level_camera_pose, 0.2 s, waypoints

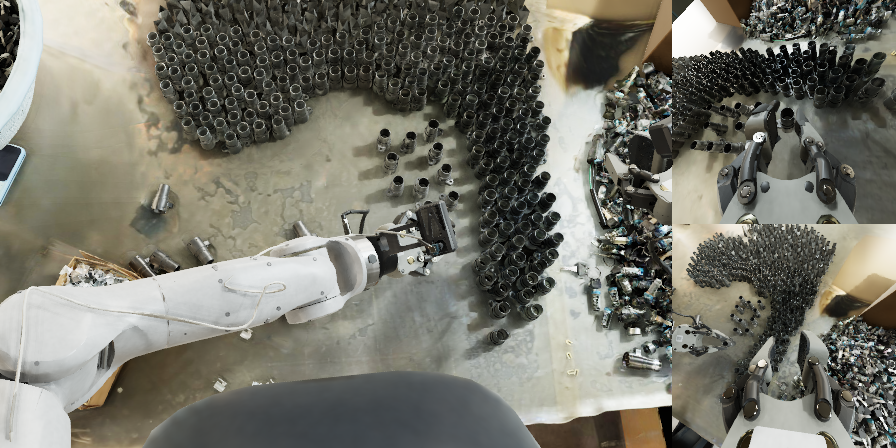R 363 690 315, -40 50 77, 89 0 45, 32. L 166 860 260, 84 40 37, 29 25 -92, 18. Camera 935, 0 95 31, 100 0 0
R591673329460550577589500545032 L541715315584540537529525408018

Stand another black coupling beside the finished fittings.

R591673329460550577589500545031 L546716316582536544542514410000
